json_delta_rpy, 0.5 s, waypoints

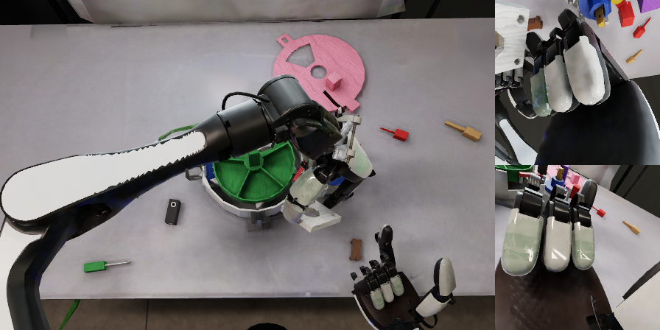R 258 -228 158, 81 -31 50, -57 -62 53, 82, tips 29 125 74, 33 19 84, 25 72 2, 41 69 -11, 56 66 -23. L 326 -81 148, -80 7 -60, 36 -74 -57, 70, tips 25 -121 76, 30 -29 85, 11 -76 7, 25 -76 -5, 41 -76 -18. Camera 149 -4 856, 33 4 -94, 1 -100 -3

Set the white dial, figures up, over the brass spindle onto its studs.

{"right": {"position": {"x": 6.8, "y": 75.7, "z": -3.2}, "rotation": {"roll": 1.1, "pitch": 0.8, "yaw": 0.3}, "grip": 0.93, "thumb": {"thumb_x": 0.2, "thumb_y": -1.2, "thumb_z": 0.2}, "index": {"index_x": 0.3, "index_y": 1.3, "index_z": -0.1}}, "left": {"position": {"x": 7.2, "y": -10.6, "z": 16.1}, "rotation": {"roll": 0.2, "pitch": 6.4, "yaw": -0.1}, "grip": 0.28, "thumb": {"thumb_x": -0.1, "thumb_y": -0.3, "thumb_z": 0.0}, "index": {"index_x": 0.0, "index_y": 0.1, "index_z": 0.0}}}
